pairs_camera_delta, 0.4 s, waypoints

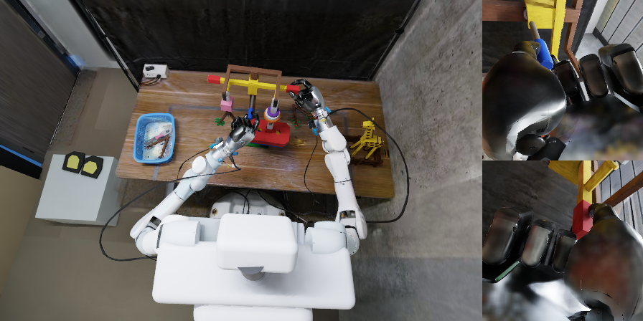R 200 -284 982, -95 -26 -16, -18 91 -38, 20, tips -26 -146 237, -25 -175 239, -7 -144 142, 13 -145 137, 32 -150 128. L 35 -188 1008, 17 -92 36, 63 -18 -76, 17, tips -31 155 229, -32 182 231, -12 152 144, 5 158 133, 24 163 123. Camera 1254, 0 -36 -93

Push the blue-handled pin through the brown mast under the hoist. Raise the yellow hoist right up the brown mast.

R: position x=+3 y=-1 z=-14 rotation rx=+1.7 ry=-0.5 rz=-0.3 grip=-20 thumb thumb_x=+0 thumb_y=+0 thumb_z=+0 index index_x=+0 index_y=+1 index_z=+0 | L: position x=+1 y=+0 z=+1 rotation rx=-0.2 ry=-0.1 rz=+0.1 grip=-17 thumb thumb_x=+0 thumb_y=+0 thumb_z=+0 index index_x=+0 index_y=+0 index_z=+0
